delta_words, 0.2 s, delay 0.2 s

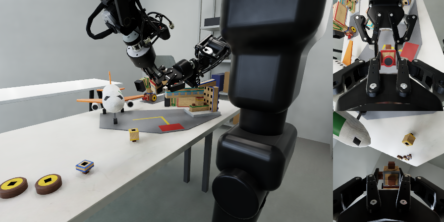R -41 118 688, -77 40 -50, 64 43 -63, 43. L -39 90 663, 25 67 70, 64 44 -64, 31. Camera 296, 0 29 96, 100 0 0

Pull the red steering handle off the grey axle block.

R down 5 away 3 tipaway 1 tipleft 1 close 43 L left 1 up 6 near 4 tipnear 1 close 31
